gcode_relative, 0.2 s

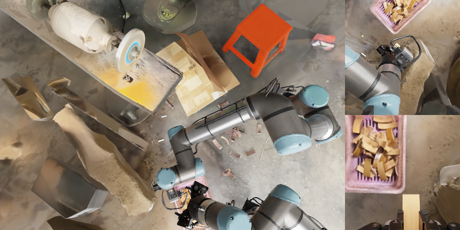R 458 313 288, -2 2 -100, 72 70 0, 22. L 376 360 677, 44 0 -90, 0 100 0, 87. Camera 410 376 1716, 11 -26 -96, -92 -40 0

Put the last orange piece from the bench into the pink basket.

T1 G91 G1 X-24.8 Y15.0 Z-23.6 A-0.2 B-0.1 C-0.1 S0.0
T2 G91 G1 X0.0 Y0.0 Z0.0 A0.0 B0.0 C0.0 S87.5
